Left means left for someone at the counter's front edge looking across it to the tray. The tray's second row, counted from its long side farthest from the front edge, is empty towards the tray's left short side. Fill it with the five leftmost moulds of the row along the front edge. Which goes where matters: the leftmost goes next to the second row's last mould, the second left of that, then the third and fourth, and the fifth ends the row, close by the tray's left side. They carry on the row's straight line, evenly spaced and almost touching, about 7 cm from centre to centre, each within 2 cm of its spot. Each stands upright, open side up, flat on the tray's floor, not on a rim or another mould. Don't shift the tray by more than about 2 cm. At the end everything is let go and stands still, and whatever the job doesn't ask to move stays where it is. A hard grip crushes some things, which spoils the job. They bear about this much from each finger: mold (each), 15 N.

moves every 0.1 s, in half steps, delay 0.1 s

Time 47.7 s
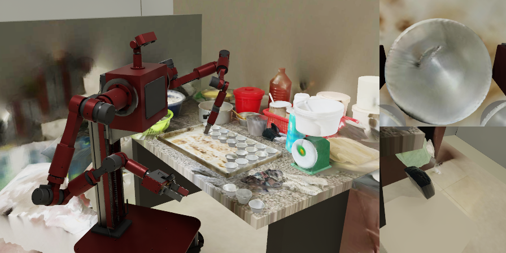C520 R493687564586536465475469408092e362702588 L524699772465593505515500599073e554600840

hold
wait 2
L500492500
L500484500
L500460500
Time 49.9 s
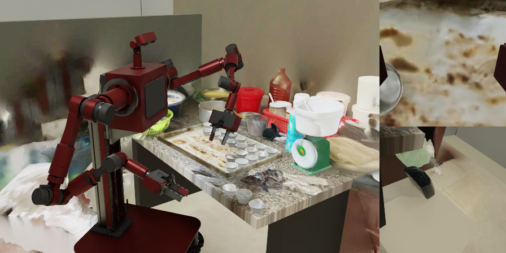C520 R493687564586536465475469408092e362702588 L534682684467588465427500568075e560583780

L513502357497458503500
L512500359494458502500
L512500359494458500500
L511502357494460500500
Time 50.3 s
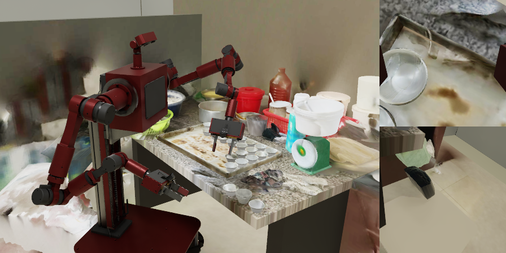C520 R493687564586536465475469408092e362702588 L537683653479585452408499539075e552582756

L512500355494460500500
L511502357496458500500
L509502358494458500500
L508504367494462500500
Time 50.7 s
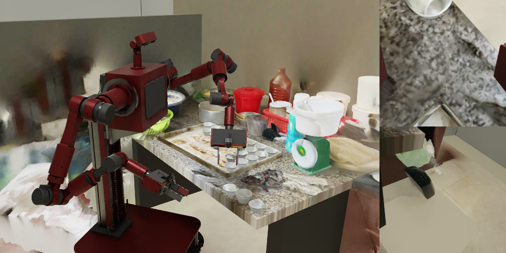C520 R493687564586536465475469408092e362702588 L541683622496583444400499506075e536584731

L510504377496464500500
L503514416497476499500
L497518452497488499500e474558469
L498520482e496538489
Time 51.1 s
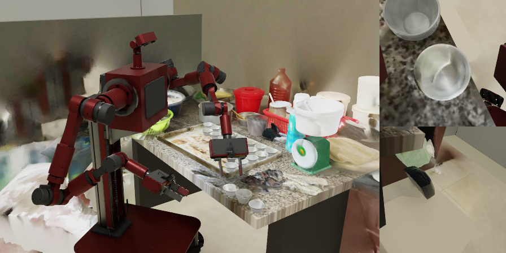C520 R493687564586536465475469408092e362702588 L543684600509581442401499484075e520595714

L499514496
L500506500
hold
hold
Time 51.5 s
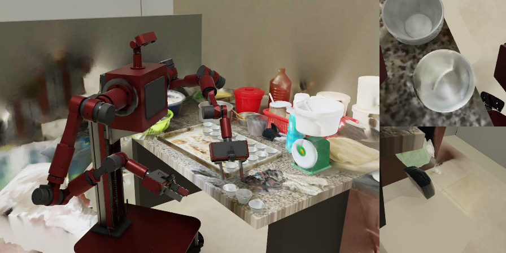C520 R493687564586536465475469408092e362702588 L543686598510581442402499482075e520600712

hold
L498512501500500500507
L496522500500500500507
L496534500
L496542501
L498542501
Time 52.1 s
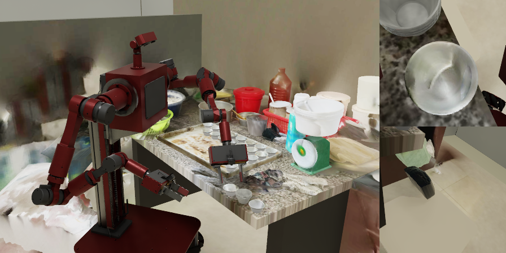C520 R493687564586536465475469408092e362702588 L542692598510581442402499482081e519603712

L500540500
L498528501
L498518501
L500508500
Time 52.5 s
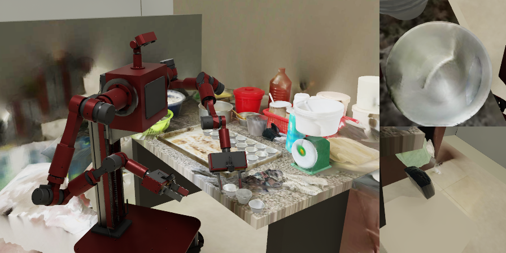C520 R493687564586536465475469408092e362702588 L542699599510581442402499482081e519608711

hold
hold
hold
L500500500500500500495
L500502500500500500495
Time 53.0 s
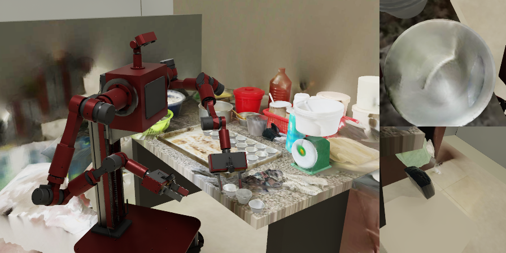C520 R493687564586536465475469408092e362702588 L542700599510581442402499482080e519609711

L500500500500500500495
L500500500500500500495
L500500500500500500495
L500500500500500500495
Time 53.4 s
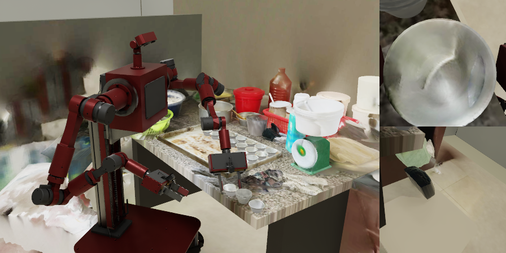C520 R493687564586536465475469408092e362702588 L542700599510581442402499482073e519609711

L500500500500500500495
L500500500500500500495
L500500500500500500495
L500500500500500500495
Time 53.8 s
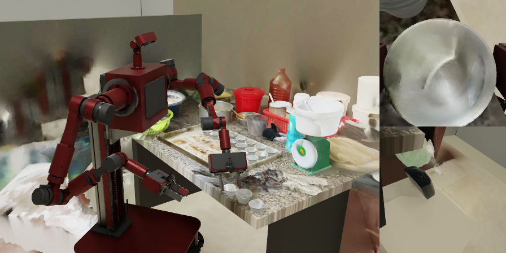C520 R493687564586536465475469408092e362702588 L542700599510581442402499482067e519609711

hold
hold
L498486501
L498472501
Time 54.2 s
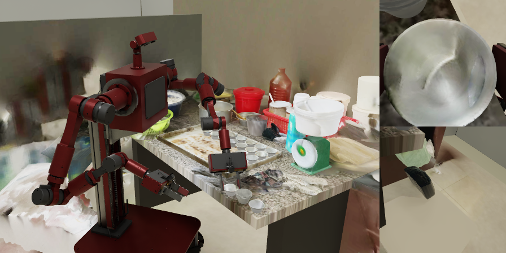C520 R493687564586536465475469408092e362702588 L542700599510581442402499482065e519608711

L503450501
L501436502
L497440527500508500500
L494448553500516500500
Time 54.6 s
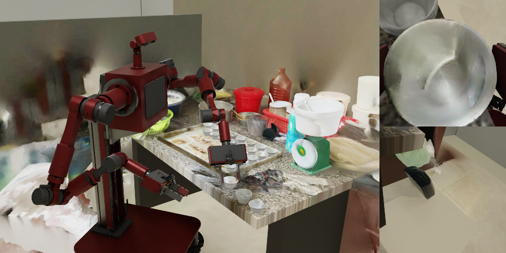C520 R493687564586536465475469408092e362702588 L541690600509581442401499484065e521599714

L492466588497526499500
L483490621500534500500
L481494633500536500500
L484496636500538500500
